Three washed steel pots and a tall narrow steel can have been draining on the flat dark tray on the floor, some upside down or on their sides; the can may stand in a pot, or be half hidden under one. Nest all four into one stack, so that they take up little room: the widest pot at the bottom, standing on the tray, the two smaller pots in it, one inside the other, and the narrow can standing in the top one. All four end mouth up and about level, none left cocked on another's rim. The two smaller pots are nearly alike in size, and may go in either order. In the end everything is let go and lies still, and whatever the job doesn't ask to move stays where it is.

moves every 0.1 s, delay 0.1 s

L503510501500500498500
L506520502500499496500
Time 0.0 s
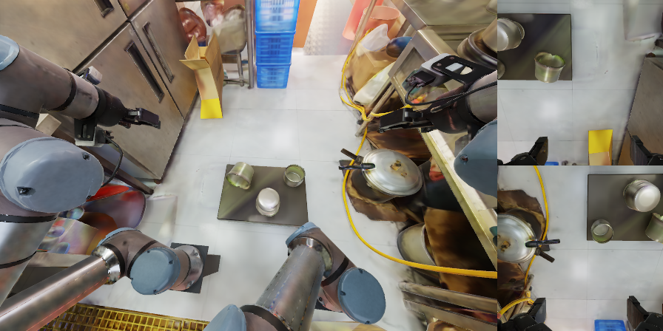C561 R588585320508587548401503511088 L416591338502589546400498509088

L513546504501499491495
L519567506501498486495
L524587508501497482490
L528600509501497480490
L530608509501497478489
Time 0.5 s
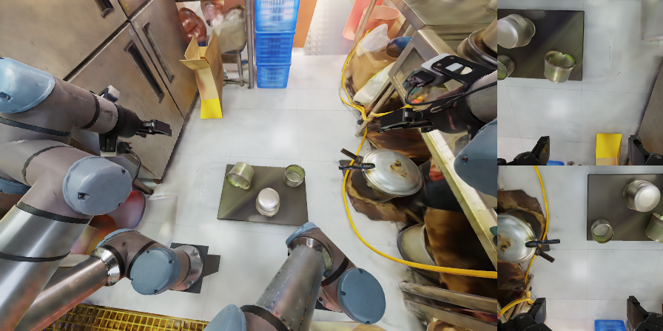C561 R588585320508587548401503511088 L420606340511588546401509507083

L531612509501497478491
L531613508501497477490
L531613507501497477492
L531613507501496477490
L531613507501496477491
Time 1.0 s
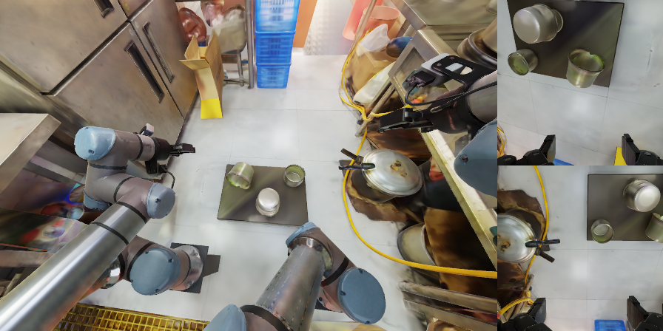C561 R588585320508587548401503511088 L430640344529583548405531504072

L531612506501496477490
L531612506501497477491
L532613506501497477489
L534617507502497476491
L536621508502496475489
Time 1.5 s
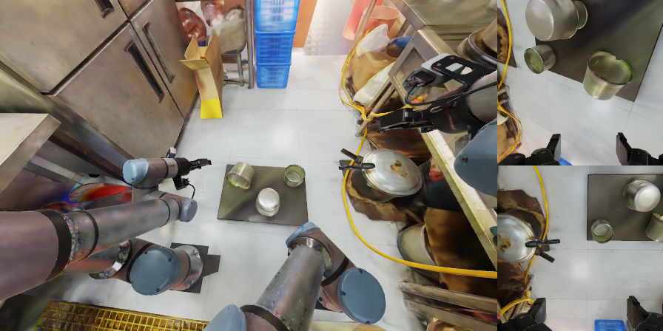C561 R588585320508587548401503511088 L439671347545574550414551501062

L538627508502496474491
L540632509502496473490
L541636509502496472492
L543636508501496472490
L544633508501497473491
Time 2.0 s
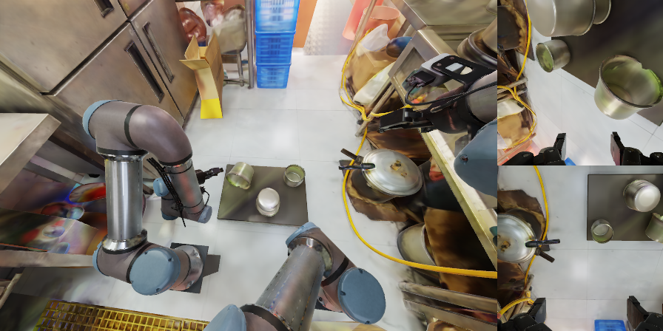C561 R588585320508587548401503511088 L450702353559561553428570499050

L544621510501497475490
L545608514501497477491
L538582514501498482493
L531560513501499486500
L521537508500499491500
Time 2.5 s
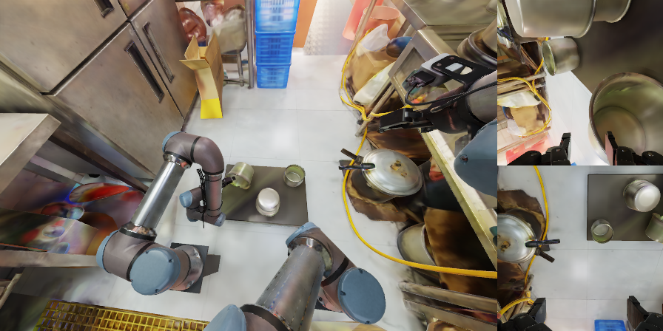C561 R588585320508587548401503511088 L463737357570544555448585498040

L513521505500500495500
L507511502
L503506501
L501503500
hold
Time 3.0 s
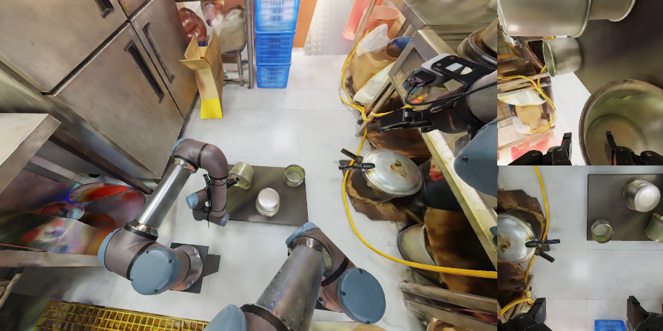C561 R588585320508587548401503511088 L467744359573540556453588498038

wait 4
L506502504500499500500
L512504509
L521509517500498500500
L529513523
L532515526
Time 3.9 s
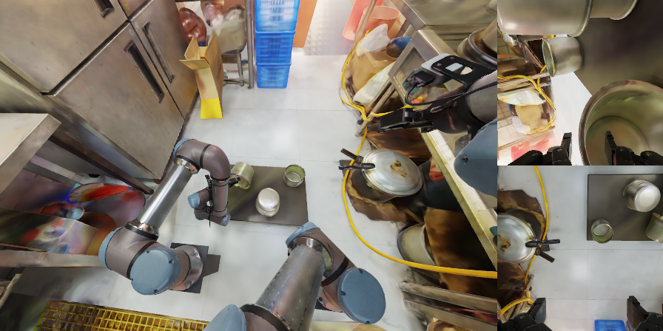C561 R588585320508587548401503511088 L470745360573540556453588497038

L533516527
L526513521
L519510516
L511505510500499500462
L506502506500499500462
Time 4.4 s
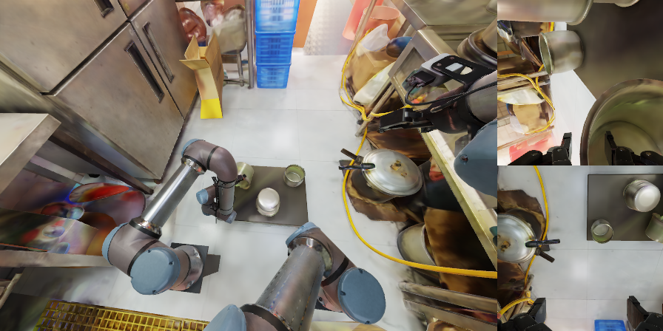C561 R588585320508587548401503511088 L479749367572540557453588497038

L503499503500499500462
L501498501
L501496501500500500473
L500495501500500500487
L502488505495498501493
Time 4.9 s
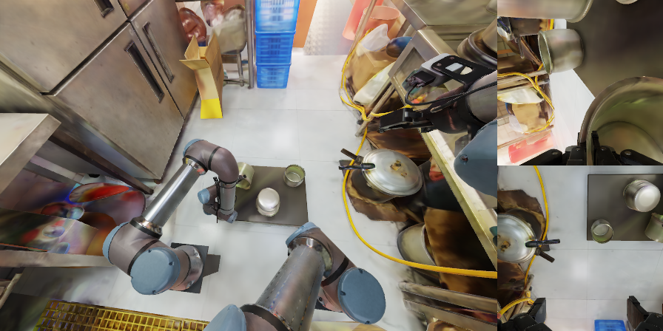C561 R588585320508587548401503511088 L480750368572540557453588496008

L503482510490496503493
L504469524477490507493
L504458536466485510493
L500459547456481511493
L496462553450478512493
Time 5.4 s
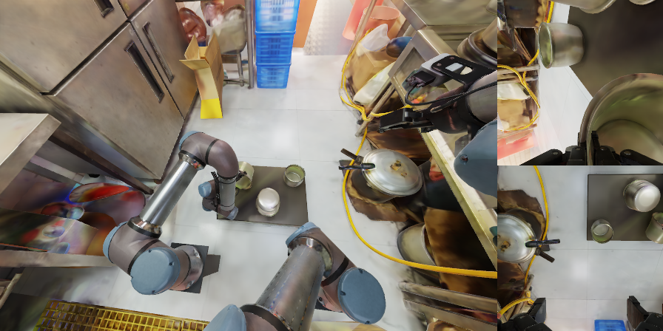C561 R588585320508587548401503511088 L481744373566553554450584478008

L490475556446477510493
L484486558444476508493
L479501560442476505493
L475511562440475502493
L470527562438474499493
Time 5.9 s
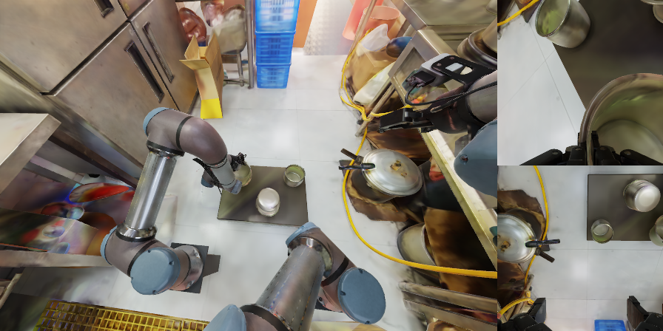C561 R588585320508587548401503511088 L479739389549582530452554431008

L467540561436473496493
L468545554441475494493
L469550544447478493493
L476538531461483494493
L484524519475489496493
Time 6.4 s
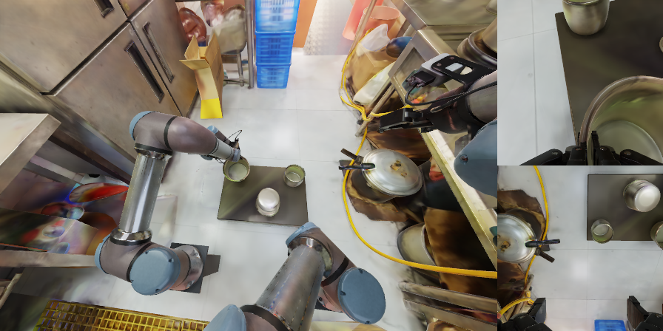C561 R588585320508587548401503511088 L471751405548587491473505404008

L491513510487494498493
L495506505494497499493
L497502502497499500493
L498501501
hold
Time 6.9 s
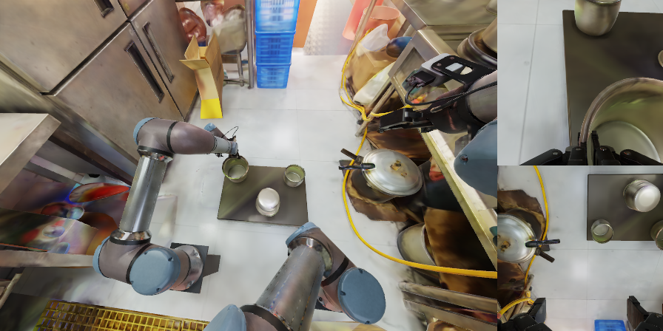C561 R588585320508587548401503511088 L469756408551584480480489403008

hold
hold
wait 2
R497510500498502502500 L498504500
R494521501496504504500 L497509500499500500493
R488547501491510509500 L496512501499500500519
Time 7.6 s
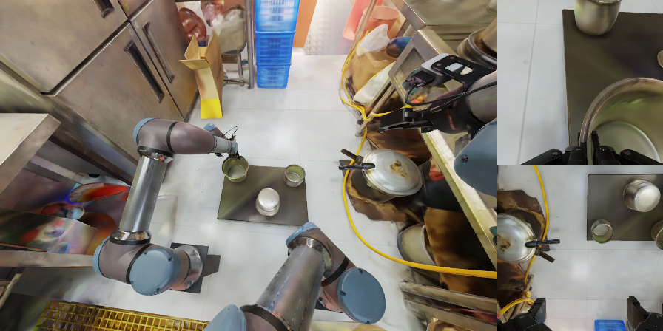C561 R588586320508587548401503512088 L468756408551584480480489403008

R482570502487515514500 L495514501498500500519
R477589503483519517500 L496511501498500500519
R473603503481522520500 L497508500499500500519
R470610503479523521500 L496498501499500500514
R469614503478524522500 L495489501
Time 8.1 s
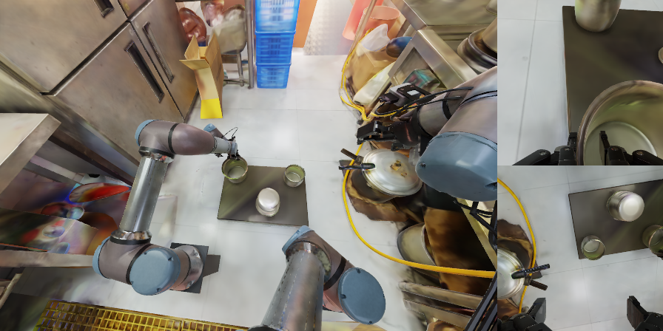C561 R583606321501594535404491527088 L467759409551583479480488403026

R468616502478525522494 L491470500500499499500
R468616502477525522494 L488451499
R467616502477525522493 L490439481502497497507
R467616502477525523490 L493435462502495495507
R466616502478525523500 L502441437503493493513
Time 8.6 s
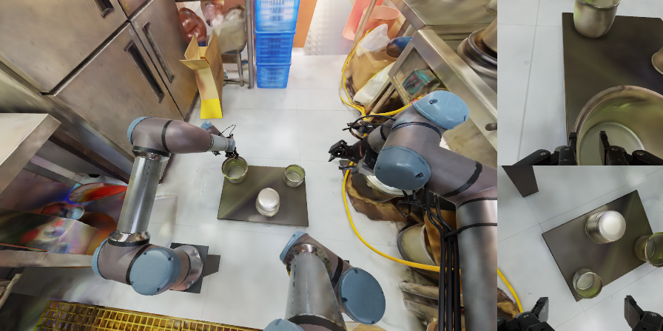C561 R574641322484598515418479554082 L465750407552583479480488403026

R465616501478525523500 L509449418503491492513
R465615501478525523500 L516460403504490491516
R464615501478525523500 L521467393504490490513
R464614501477525523500 L525474388504490490516
R463614501477525523500 L527479386504490489514
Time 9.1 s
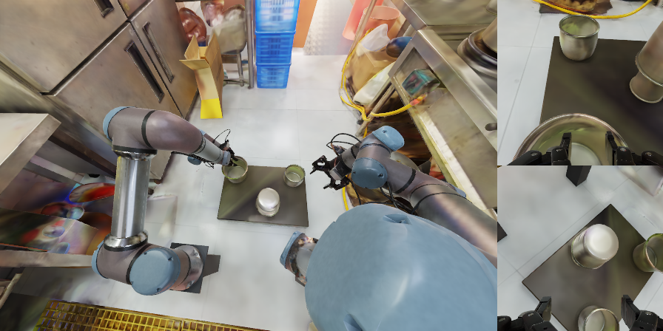C561 R564676324463593500441476577078 L467736383560579487489492401042

R462614501477525523500 L530484385504490489516
R461614501477525523500 L532487386504490489513
R459613501478525523500 L536493386504490489516
R458612501478525523500 L538499386503490490513
R455604501480523521500 L544508397503491490516
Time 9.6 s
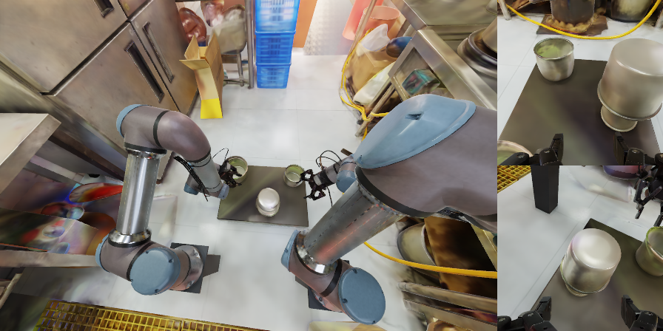C561 R552710325440580493469485594078 L476733349570572497499497400059

R451596499481521519500 L549516407503491490514
R451575497486516514500 L552520431503493492510
R451556496490511510500 L553522452502495494507
R462536496494507506500 L543518471501497496500
R472522497496503504500 L533513484500498497500
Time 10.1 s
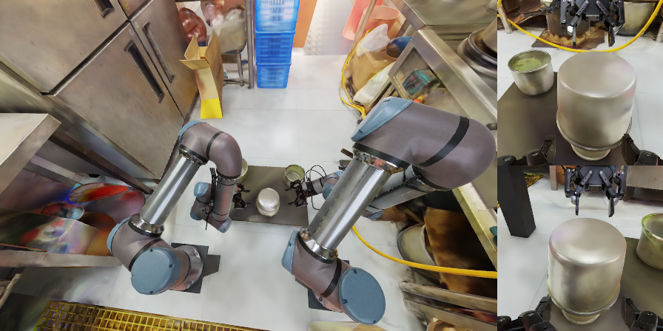C561 R539736325425566494490498599078 L490737325575565505507500400074

R483512498498502502500 L521509492
R491506499 L512505496
R495503500 L506503498
R498502500 L503502499
hold
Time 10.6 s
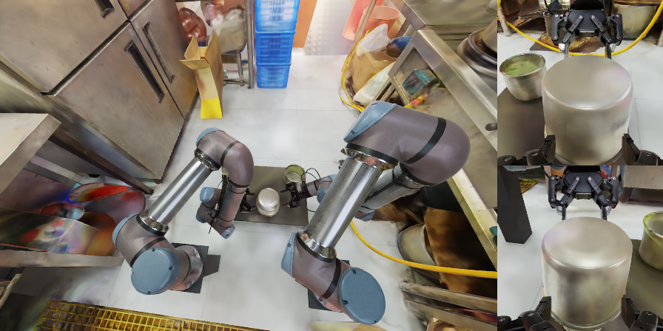C561 R533740324424564494492500600078 L496740322577564506508500400074

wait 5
R497499500 L502500501
R494499500 L505500501
R488499500 L510500502
R483499499 L515500502
R483499499 L514500503
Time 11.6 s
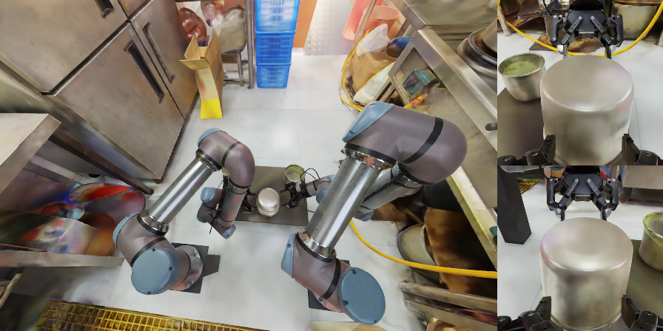C561 R532740325424564494492500600078 L498741322577564506508500400074

R485499499 L512499503
R489500499 L508498502
R493500499 L505498502
R496500499 L503498501
R498500499 L502498501
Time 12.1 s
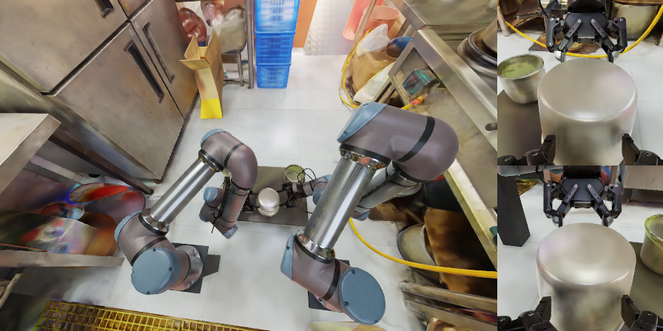C561 R528740325424564494492500600078 L501741322577564506508500400074

L501499501
hold
hold
hold
hold
hold
R499500500 L500500500
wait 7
R495500500 L506500500
R494500500 L507500501
R494500500 L507500501
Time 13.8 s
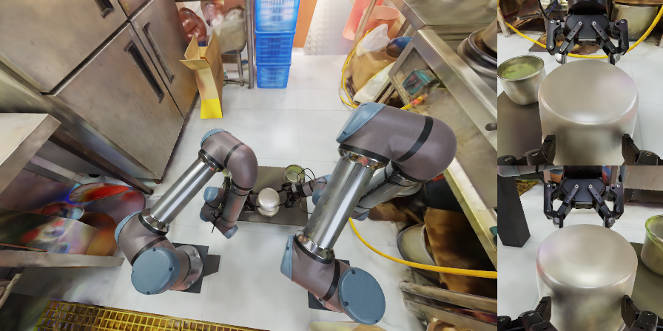C561 R527740324424564494492500600078 L501740322577564506508500400074

R495500500 L506500500
R496500499500500500495 L505500500
R496500498500500501495 L504499500
R497494498499499501495 L503494500
R498488498 L502488500501501501500
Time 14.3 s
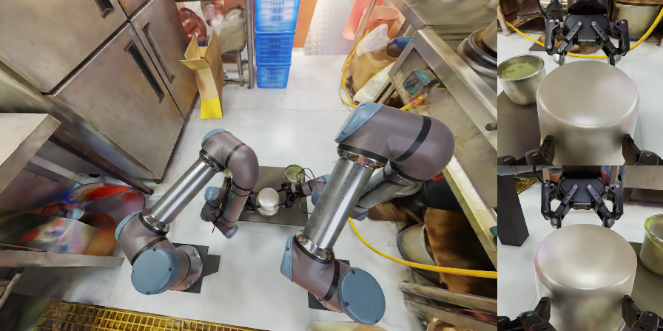C561 R527740325424565495493500600079 L502741322576564507509500400074

R499468498 L503468500
R499450499 L503449500
R499431498 L502430499
R499418498 L502417499
R499412501500499500500 L501411502500500499500
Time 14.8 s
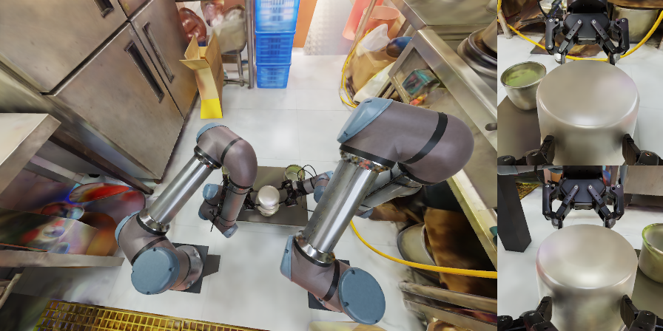C561 R527730325424564494492500600076 L502730323576565507509500400074

R499410505500498500500 L501409504500499499500
R499429510500497500500 L501428508500498499500
R499448514500496500500 L500447511500497499500
R499465517500495500500 L500465513501496499500
R499476519500495500500 L500476515501495500500
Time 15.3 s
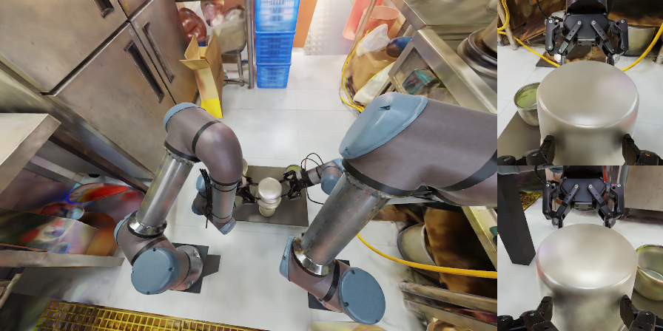C561 R527707327424564492490500600075 L502707325576565508510500401074

R499482520500495500500 L501482516501495500500
R500485521500495500500 L501485517500495500500
R500487520500495500500 L501487516500495500500
R500489521500495500500 L501490517500495500500
R500492522500495500500 L502493518500495500500
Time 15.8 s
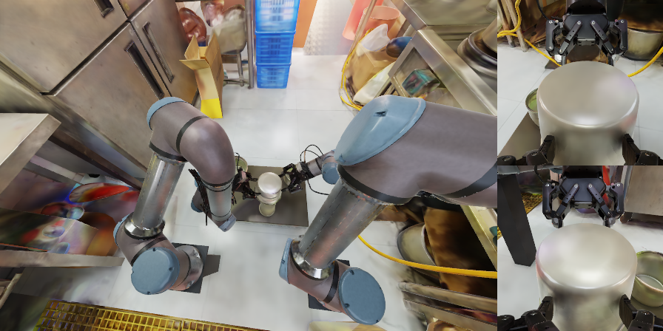C561 R527702333424564488485501599074 L502702329575565512515500401074

R499495523500494501500 L502495519500495500500
R499497524500494501500 L502497519500495500500
R499497524500494501500 L502497520500495499500
R499498524500494500500 L502497520500495499500
R499498524500495500500 L502497520501495499500
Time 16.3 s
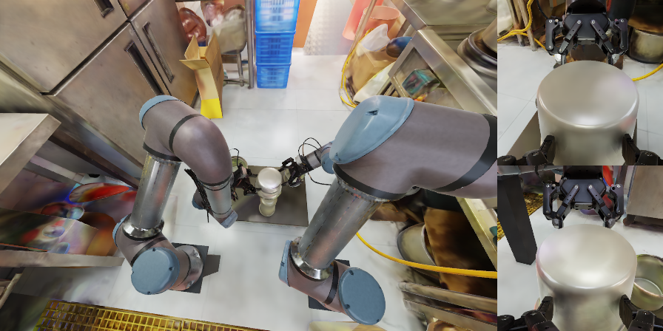C561 R527700341425564484479500598074 L502700335574565516521500402074

R499498522500495500500 L502497518501495500500
R499500522500495500500 L503499518501495500500
R499501522500495500500 L503500519500495500500
R499502523500495500500 L503502519500495500500
R499503524500495500500 L503503520500495500500
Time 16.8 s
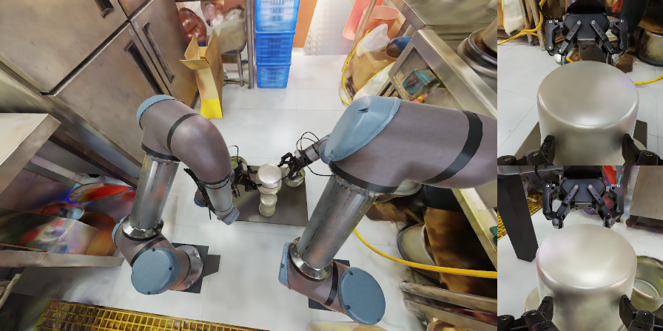C561 R527700348426564480474500597074 L503700341573565520526500403074

R498504524500494500500 L503503520500495500500
R498504524500494500500 L502504519500495500500
R498504523500494500500 L502505519500495500500
R498504521500495500500 L502505517500495500500
R499505521500495500500 L502506517500495500500
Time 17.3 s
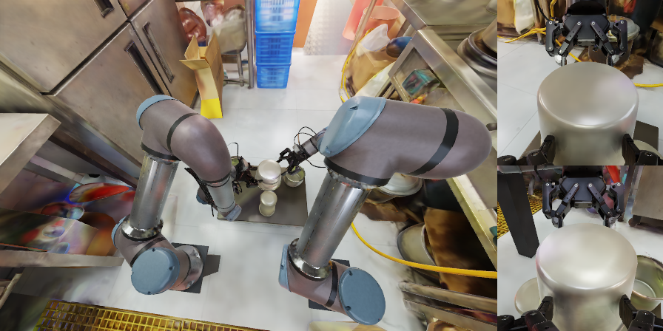C561 R528701354427565476469500595074 L503701346572565524531500405074

R499506521500495501500 L502508517500495500500
R499508521500494501500 L502509517500495500500
R498508521500494501500 L502510517500495500500
R498509522500494500500 L502510517500495499500
R498509522500494500500 L503510518500495499500
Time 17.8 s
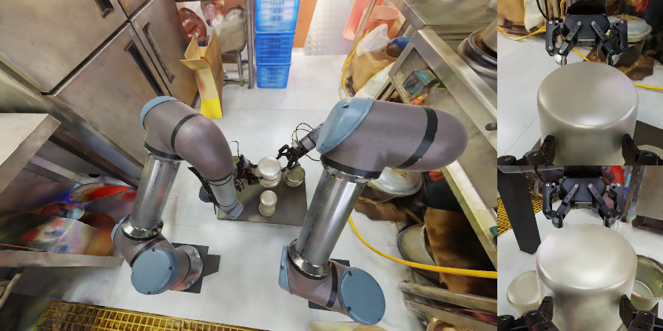C561 R528703361428564473464500593074 L504703351571565528536500407074

R498510522500494500500 L503510518500495499500
R498509519500495500500 L503509516500495500500
R498510518500495500500 L503511515500495500500
R498511518500495500500 L503512515500495500500
R498513518500495500500 L503513515501495500500
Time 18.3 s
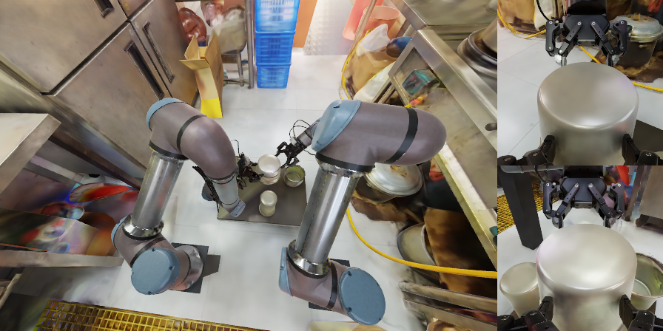C561 R527706367430564469459500591074 L504706356569565531541500409074

R498514518499494500500 L503514515501495500500
R498514518499494500500 L503515515501495500500
R498515518499494500500 L503515514500495500500
R498515518500494500500 L503515514500495500500
R498513516500495500500 L503513512500495500500
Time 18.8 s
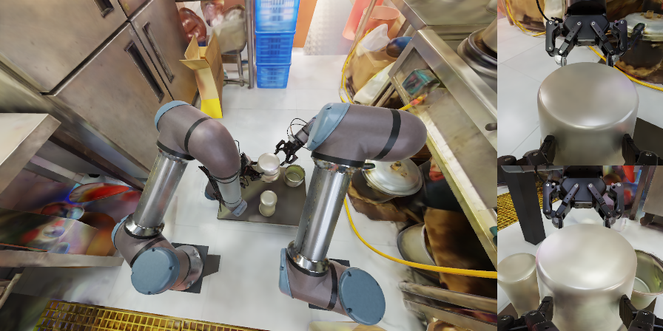C561 R527711373432564464454500589074 L505711361567565536546500411074

R498514515500495500500 L503514512500495500500
R498515514500495500500 L503516511500495500500
R498516514500495500500 L503517511500495500500
R498517514499494501500 L503518511500495500500
R498518514499494501500 L503519511500495500500
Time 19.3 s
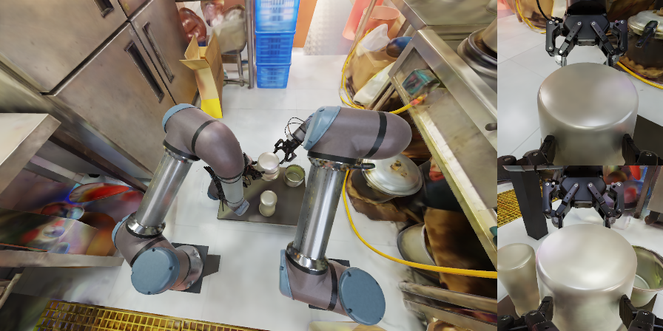C561 R527715378434565462450500586074 L506715365565565539551500414074

R497518515499494501500 L504519511501495499500
R497519514500494500500 L504520511501494499500
R498516512500495500500 L503516509501495499500
R497516511500495500500 L503517508500495500500
R497517510500495500500 L503517508500495500500
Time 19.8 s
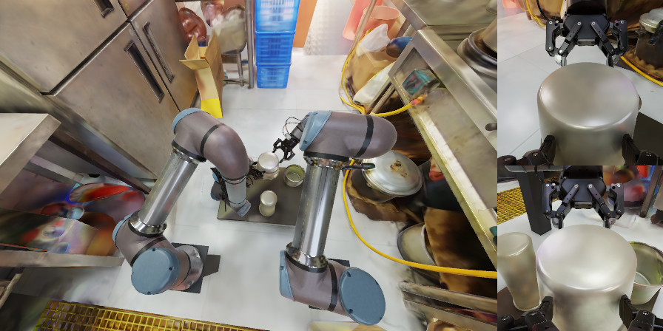C561 R527720382436564458445500583074 L506720368563565543555500417074

R497519510500495500500 L504519508500495500500
R497520510499494500500 L504520508500495500500
R497521510499494500500 L504521508500495500500
R497521510499494500500 L504521507500495500500
R497521510499494500500 L504522507501495500500
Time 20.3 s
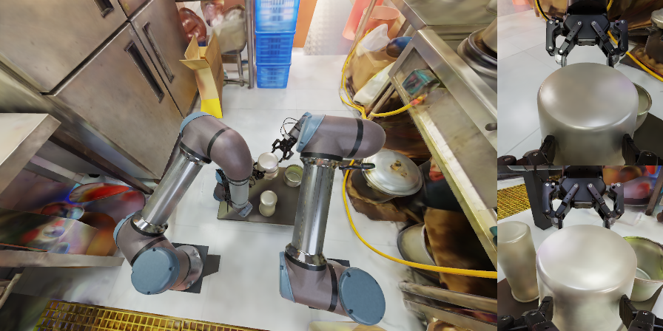C561 R527726386439565455440500580074 L507726370561565546560500420074

R497517508500495500500 L503518505501496500500
R497518507500495500500 L503518505501496500500
R497519506500495500500 L503519504500496499500
R497520506500495501500 L503520504500496499500
R497522506499495501500 L504522504500495499500
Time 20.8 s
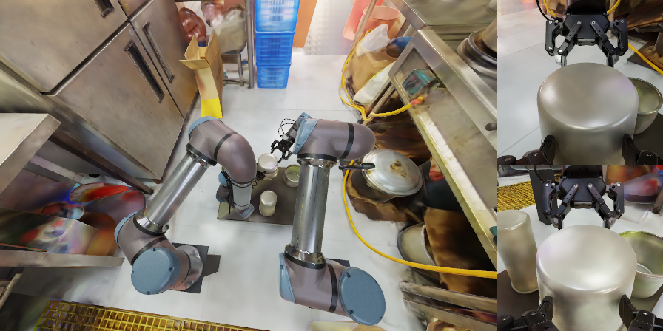C561 R526732389441565451436500577074 L507732372558565549564500423074

R497522506499495501500 L504522504500495500500
R497523507499495500500 L504523505500495500500
R497523507499495500500 L503523505500495500500
R497518505500496500500 L503518504500497500500
R497518504500496500500 L502518503
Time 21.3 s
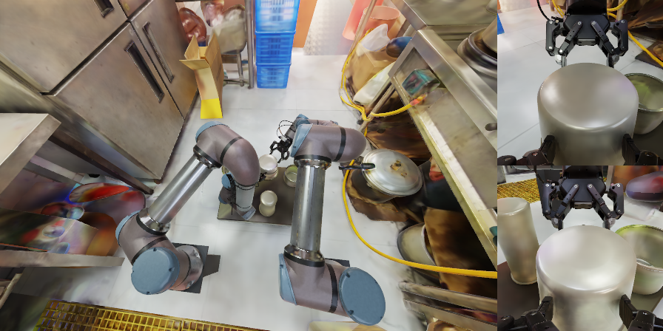C561 R526738391443564448433500574074 L508738374556565552568500426074

R498519503 L502519502501498500500
R498521502 L502521502
R498523502 L503523502
R498523502 L503524503
R498524503499498500500 L502524503500499499500
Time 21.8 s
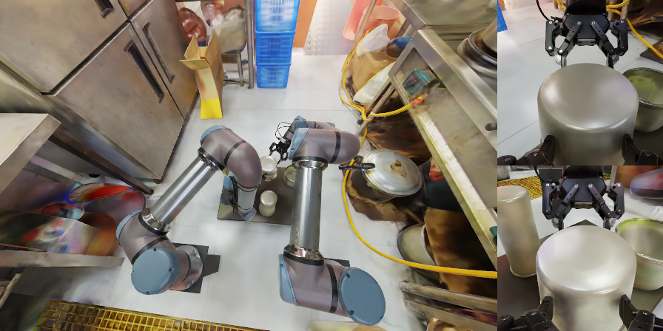C561 R526744392445565447431500572074 L508744375555565553569501428074

R498523503 L502523503
R498518502 L502518502
R498517501 L502516502
R498515500 L502515501
R498515499 L502515501
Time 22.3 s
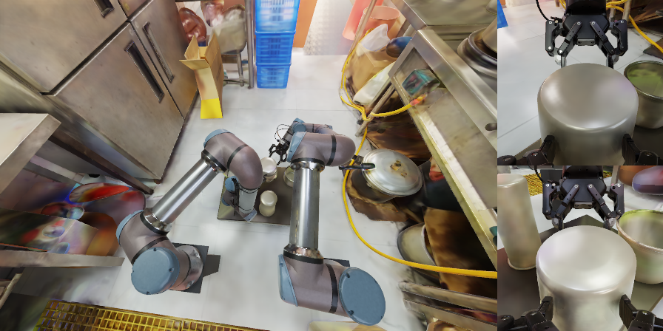C561 R526751394446564446430500571074 L509751376554565553570500429074

R498515499 L501515501
R498515499 L501514501
R498514499 L501513501
R498513499 L501512501
R498511499 L501511501
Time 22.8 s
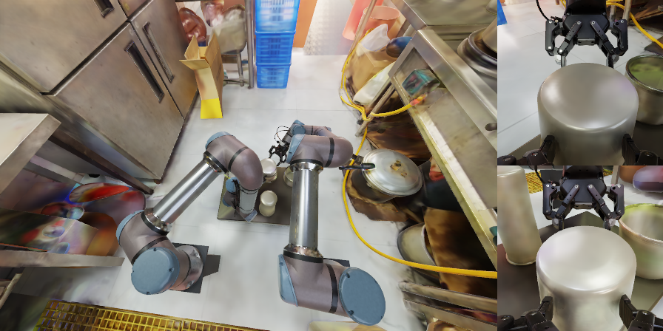C561 R526755394446564446430500571074 L509755376554565553570500429074

R498510499 L501510500
R498509499 L501509500
R498508499 L501508500
R498508499 L501507500
R498507499 L501506500
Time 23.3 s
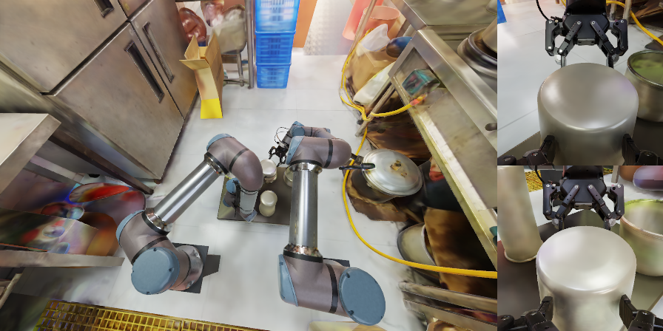C561 R526758394446564446430500571074 L509758376554565553570500429074

R498506499 L501505500
R498505499 L501504500
R498504499 L501504501
R498504499 L501504501
R498504499 L501504500
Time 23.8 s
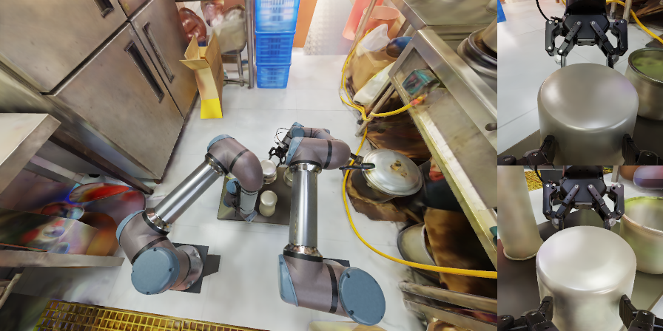C561 R526760394446564446430500571074 L509760376554565553570500429074

R498504499 L501504500
R498505499 L501504500
R498505499 L501504500
R498505499 L501504500
R498504499 L501504500
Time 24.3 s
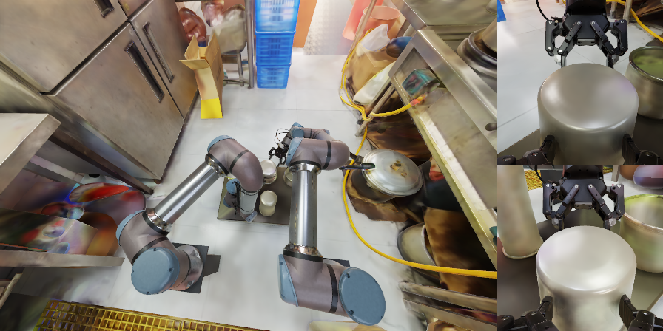C561 R526761394446564446430500571074 L509761376554565553570500429074

R498504498 L502504500
R498504498 L502504500
R498503498 L502503500
R498502498 L501502500
R498502498
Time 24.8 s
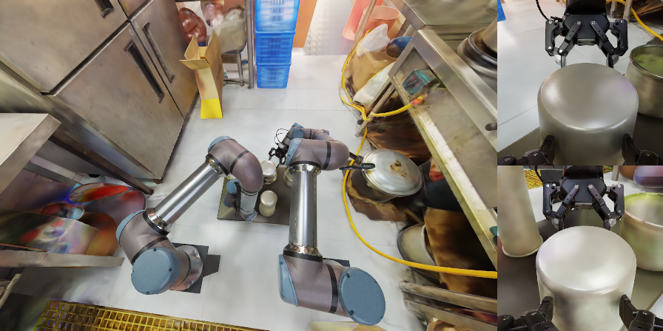C561 R526762394446565446430500571074 L509762376554565553570500429074

R498501498
R498501499
R498501499
R498500498
R498500498
R498500498
R498500498
R498500498
R498500498
R498502498 L502502499
R499503498 L502503499
R499505498 L502504499
R499506497 L502505499
R499506498 L502505499
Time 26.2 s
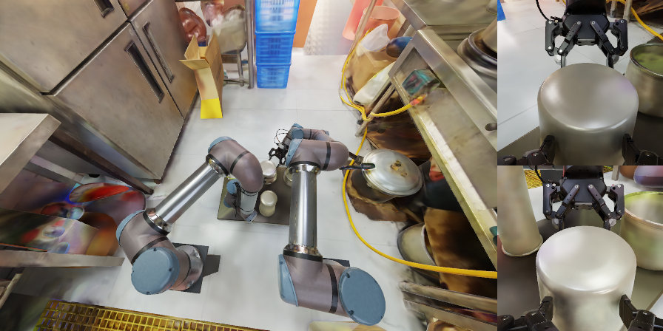C561 R526763394446564446430500571074 L509763376554565553570500429074

R500505498 L503505499
R500505498 L503504499
R500505498 L503504499
R500504498 L502504498
R500504498 L502504498
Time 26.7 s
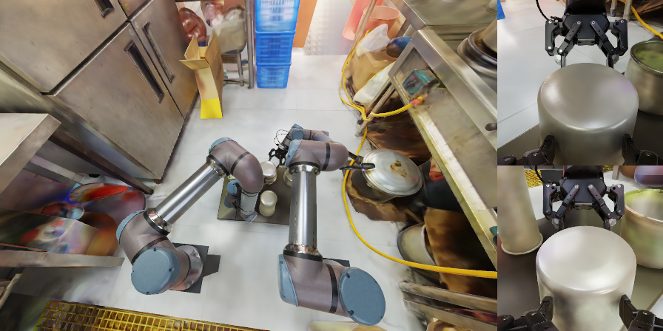C561 R526764394446564446430500571074 L509764376554565553570500429074

R500504498 L502503499
R500504498 L502503499
R500504498 L502503499
R500504498 L503504499
R500505498 L503504499
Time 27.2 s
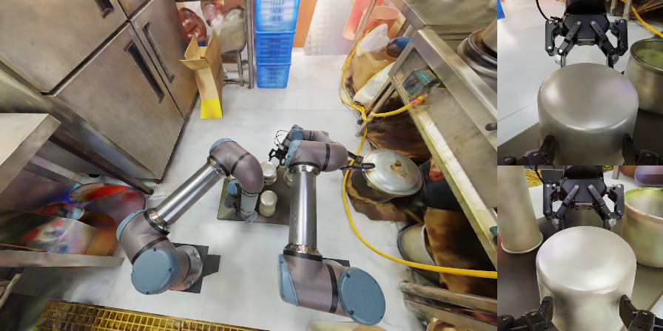C561 R526765394446564446430500571074 L509766376554565553570500429074

R500504498 L503504499
R499503498 L502503499
R499503498 L502502499
R499503498 L501502498
R499502498 L501502498
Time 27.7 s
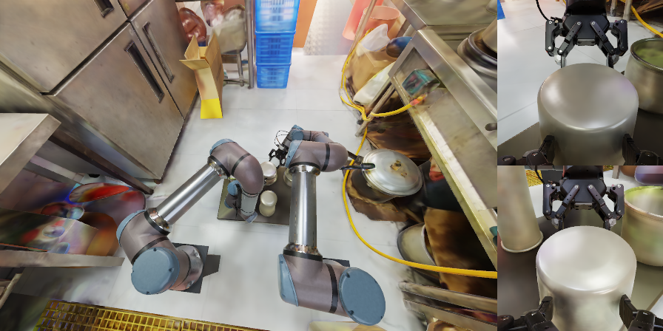C561 R527766394446564446430500571074 L509766376554565554570500429074

R499502498 L501501498
R499502498 L501501498
R499502498 L501501498
R499502498 L501501498
R499502498 L502501498
R499502498 L502501498
R499502498 L502501498
R499501498 L501501498
R501501499 L500501497
R502501500 L499501496
R508504507502499499500 L493503489501500500500
R514506514504499497500 L486506483502499499500
R520518521511498491500 L478523475504498497500
R525530526517497485500 L472540469506497494500
R519534519517497484500 L480551476507497493500
R511533511516497485500 L488557485508497493500
